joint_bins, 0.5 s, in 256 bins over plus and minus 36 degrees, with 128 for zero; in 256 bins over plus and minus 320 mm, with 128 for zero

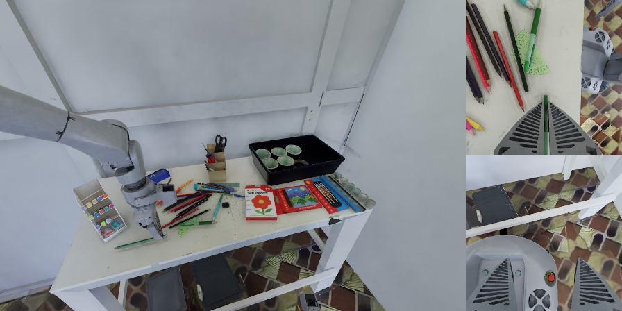R joints -82 1 -1 -102 0 -54 0, 242 -214 -280, 26 2 -96, 1 -100 -2, 119. L joints -67 49 150 -109 -62 40 -29, 427 284 33, -6 -5 -100, -96 -28 7, 5. Base. Camera 55 23 646, 81 0 -59, -1 -100 -1

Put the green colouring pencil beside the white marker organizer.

128 128 128 128 128 128 128 253 136 126 127 133 128 125 131 0 128 128 128
